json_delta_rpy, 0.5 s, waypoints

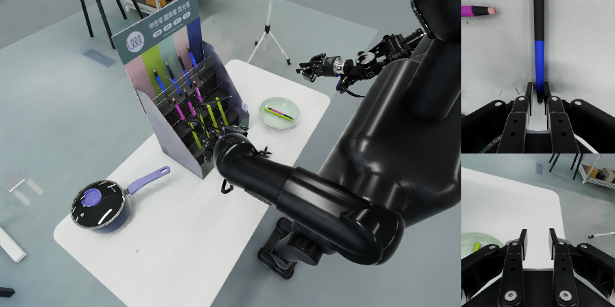R 358 -426 207, 87 -9 -49, 5 -96 27, 30. L 356 63 14, 3 -12 -99, -27 96 -12, 16. Camera 103 451 860, 32 -45 -84, -82 -58 0

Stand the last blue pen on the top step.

{"right": {"position": {"x": -0.2, "y": 0.4, "z": -0.2}, "rotation": {"roll": 0.1, "pitch": 0.0, "yaw": 0.0}}, "left": {"position": {"x": 0.9, "y": -0.8, "z": 0.1}, "rotation": {"roll": 0.1, "pitch": -0.4, "yaw": -0.6}, "grip": 0.00}}
